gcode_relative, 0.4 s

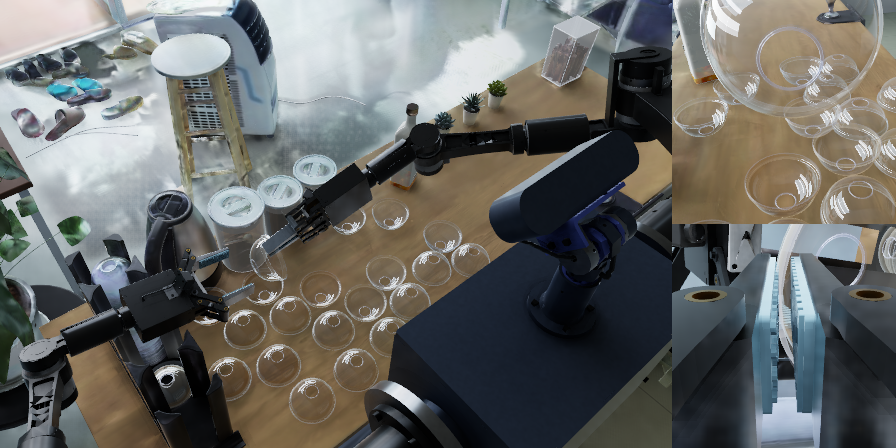R 480 64 306, 12 94 -33, 15 -35 -93, 4. L 494 129 273, -4 -99 -14, -99 6 -10, 83. Camera -120 393 1114, 53 -42 -74, -62 -79 0

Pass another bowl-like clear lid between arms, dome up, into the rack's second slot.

T1 G91 G1 X-0.7 Y2.6 Z3.3 A0.0 B0.0 C0.0 S3.5
T2 G91 G1 X-1.1 Y-3.7 Z-0.8 A-1.7 B1.9 C-0.1 S84.4
